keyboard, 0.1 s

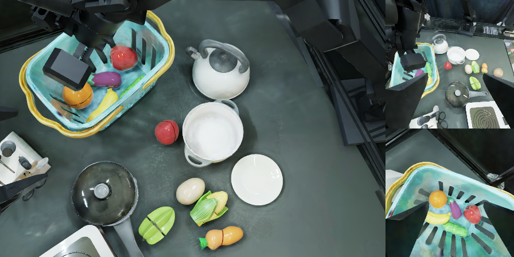R -190 540 328, -47 86 20, 38 0 93, 85. L -197 398 108, 67 63 38, 51 -1 -86, 86. Camera 707, 0 95 31, 100 0 0

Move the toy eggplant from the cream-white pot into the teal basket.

esc
